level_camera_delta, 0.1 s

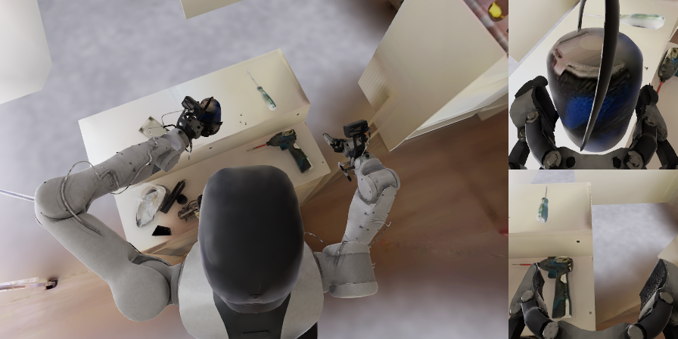R 290 930 436, -33 27 90, 94 2 34, 120. L -173 962 506, 54 36 76, 79 9 -60, 97. Camera 1200, -1 96 29, 100 1 0

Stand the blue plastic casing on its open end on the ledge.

L497505526508495489463
